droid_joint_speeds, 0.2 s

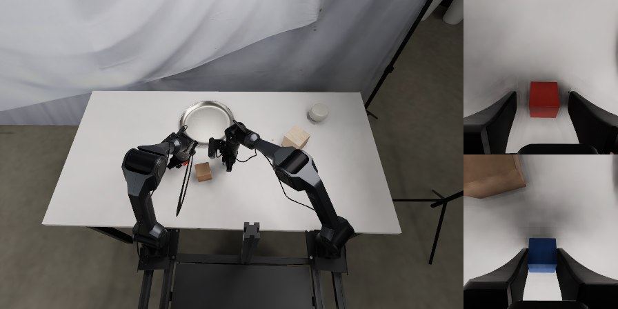R joints 51 135 -106 8 59 -47, 336 61 40, 1 17 -99, 100 -3 0, 28. L joints -19 113 -58 23 36 -81, 349 258 18, 17 21 -96, 75 -66 -1, 55. Camera -151 15 994, 47 2 -88, 1 -100 -2

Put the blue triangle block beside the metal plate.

[0.01, 0.06, 0.09, 0.01, -0.14, -0.01, 0.88, 0.00, 0.00, 0.00, 0.00, 0.00, 0.00, 0.46]
